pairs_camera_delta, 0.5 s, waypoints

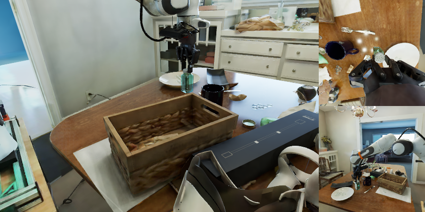R 122 -163 884, 5 90 44, -50 -36 79, 39. Camera 388, -6 -89 -45

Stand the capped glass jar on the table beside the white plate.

position x=+0 y=+13 z=+10 rotation rx=+0.8 ry=+0.3 rz=+0.1 grip=-39
